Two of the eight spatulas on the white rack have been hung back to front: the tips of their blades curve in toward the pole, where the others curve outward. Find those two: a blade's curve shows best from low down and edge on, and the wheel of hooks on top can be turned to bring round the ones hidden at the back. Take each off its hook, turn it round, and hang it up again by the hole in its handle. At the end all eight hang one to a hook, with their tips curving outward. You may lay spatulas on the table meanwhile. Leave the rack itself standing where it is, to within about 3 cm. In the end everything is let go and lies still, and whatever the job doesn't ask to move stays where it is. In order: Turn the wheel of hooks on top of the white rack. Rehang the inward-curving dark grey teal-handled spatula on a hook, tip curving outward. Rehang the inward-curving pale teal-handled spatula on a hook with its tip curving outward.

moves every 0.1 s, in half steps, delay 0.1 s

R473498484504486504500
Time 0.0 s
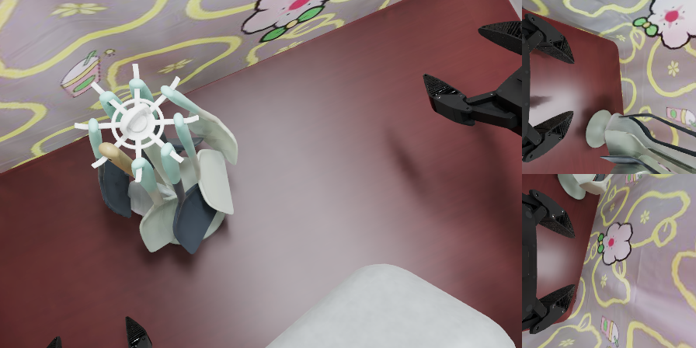C578 R556696335448558563576498564093e594689222 L439734250477560577596501528093e476659124

R449498466507472511500
R468506471501480508500
R472508474501482508500e528486478
R451498466505472510500e538480477
R474508474502482504500
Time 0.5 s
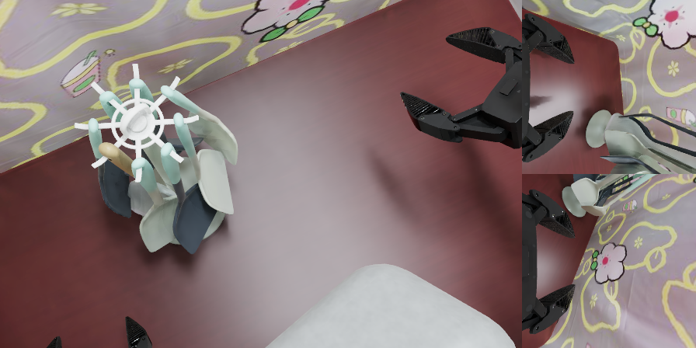C578 R543695327430548552560500580093e596687217 L439734250477560577596501528093e476659124

R468506473501480506500
R449500464505470510500
R443502461505466512500e546480502
R445504463503464512500e557478515
R449508466501464512500
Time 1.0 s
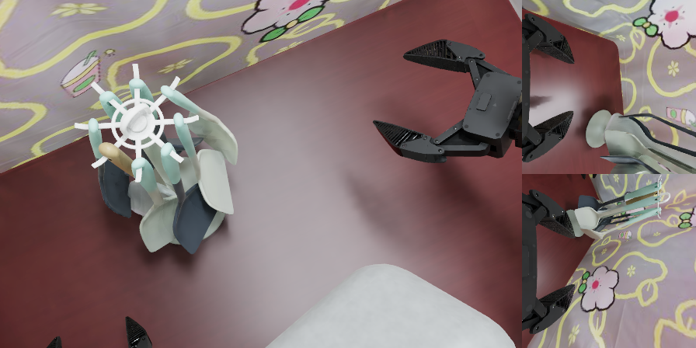C578 R531694319414539534537500593093e602684217 L439734250477560577596501528093e476659124

R446504469501466514500
R448500476503466514500e522498546
R448498478503466514500e523498556
R452502480501464514500
R451498482499464516500
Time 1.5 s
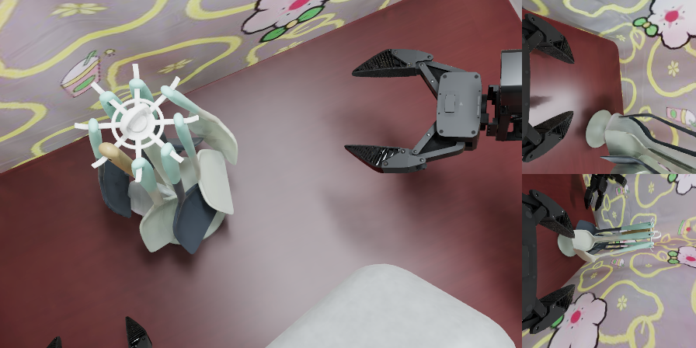C578 R517694311404527505505501600093e608683227 L439734250477560577596501528093e476659124

R470498496499480508500
R474498496499484508500
R471498490501478510500
R471500492499478510500
R482498499500488504500
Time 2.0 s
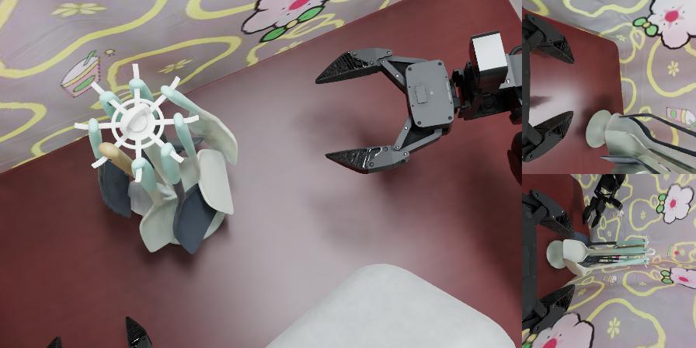C578 R510693309403518485485501599093e605686238 L439734250477560577596501528093e476659124

R486498499500490504500
R484498495502488504500
R484498497500490504500
R488498497500492504500
R490498497500492504500
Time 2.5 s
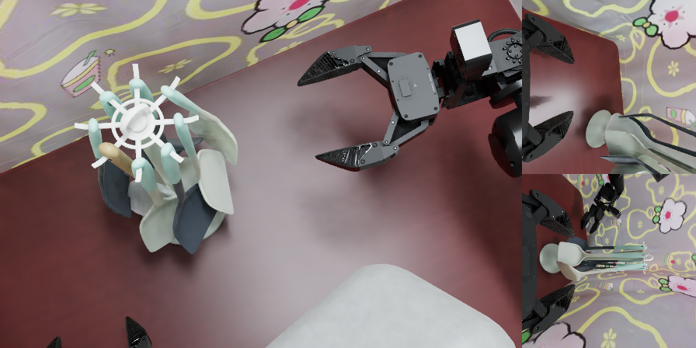C578 R506693308404515477477500597093e602686243 L439734250477560577596501528093e476659124

R488498497500492504500
R488498497500492504500
R490498497500492504500
R494498500
hold
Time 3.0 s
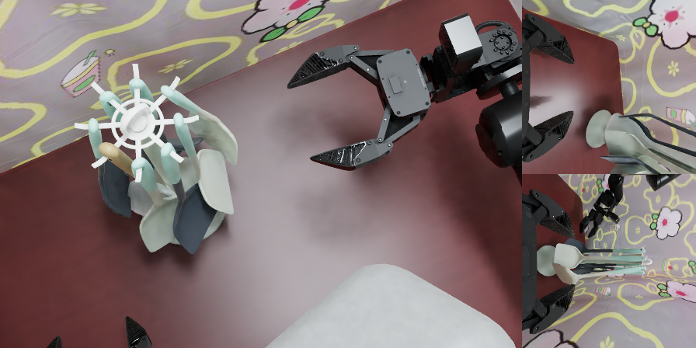C578 R504693307405512471471500596093e600687246 L439734250477560577596501528093e476659124

hold
hold
R485466489502506496481
R470432475503512492481
R467416467505514490466
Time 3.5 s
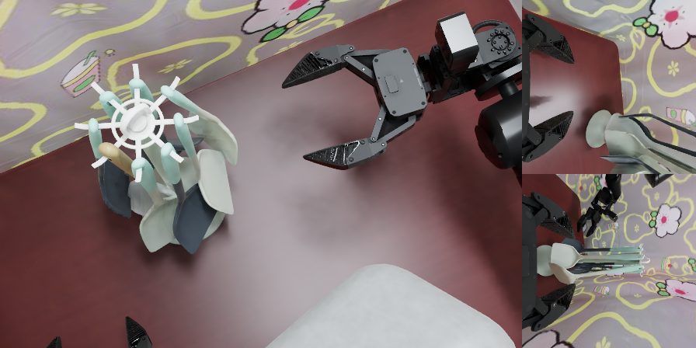C578 R501686305404515476476501597080e601687246 L439734250477560577596501528093e476659124

R467416467505514490475
R467416467505514490466
R467414467505514490476
R464410469505514490466
R462408469507512491476
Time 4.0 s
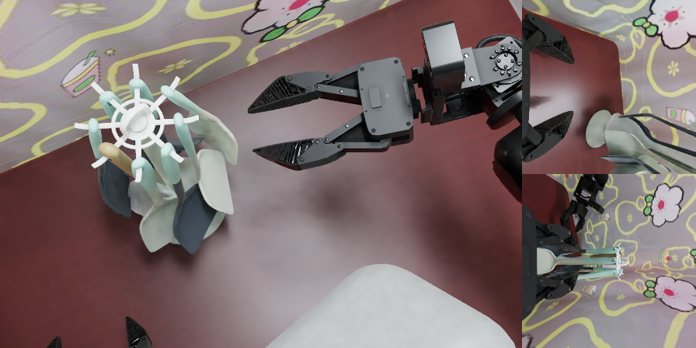C578 R492667298404525489490503599034e598686250 L439734250477560577596501528093e476659124

R463408467507512493466
R462404469509512493476
R476436480508506497487
R489464493508500503500
hold
